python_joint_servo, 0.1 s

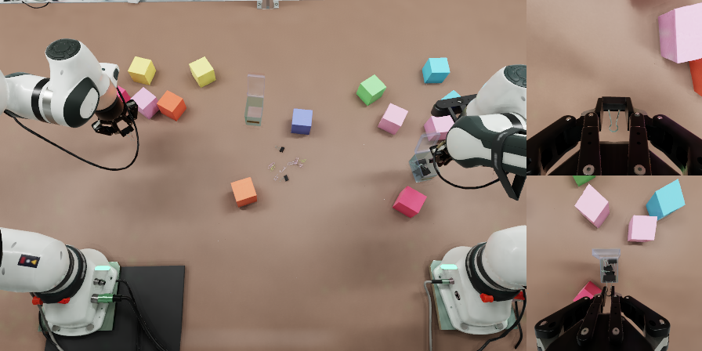R joints 2 -29 13 -171 10 139 -5, 282 -464 132, -7 -2 -100, 18 -98 0, 14. L joints -9 0 -4 -152 1 152 -52, 410 436 92, -1 0 -100, 62 -79 0, 29. Camera -95 17 1036, 35 1 -94, 0 -100 -1
right.servo_j([0.034, -0.498, 0.222, -2.990, 0.172, 2.432, -0.082])
right.gripper.move(0.014)
left.servo_j([-0.161, 0.001, -0.065, -2.659, 0.013, 2.661, -0.904])
left.gripper.move(0.029)

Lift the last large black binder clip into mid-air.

right.servo_j([0.035, -0.498, 0.222, -2.990, 0.172, 2.432, -0.082])
right.gripper.move(0.000)
left.servo_j([-0.159, -0.008, -0.064, -2.663, 0.012, 2.658, -0.897])
left.gripper.move(0.000)
